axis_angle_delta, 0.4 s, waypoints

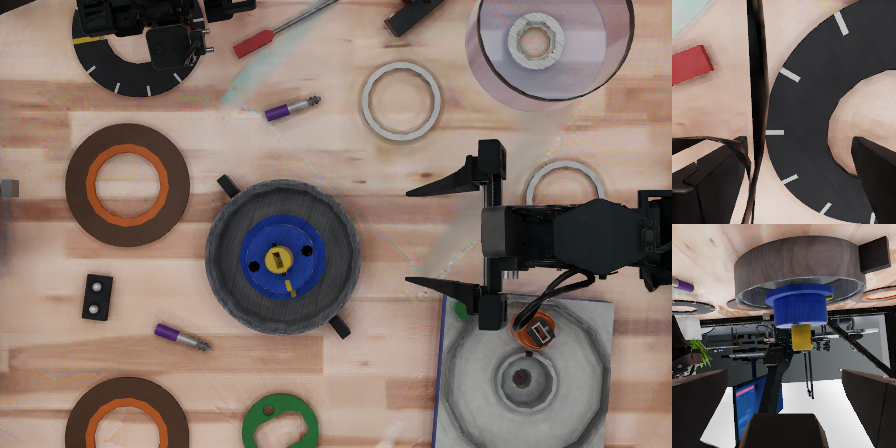R -7 -79 129, -2 94 -35, -100 1 7, 80. L 241 180 33, 1 0 -100, -17 99 0, 55. Camera 4 6 856, 0 0 -100, 1 -100 0

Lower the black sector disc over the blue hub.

right position: 0.0 0.0 0.0; gripper: 8.0
left position: 0.0 -0.1 -2.3; rotation: 0.02 0.67 0.74 0.8; gripper: 5.6
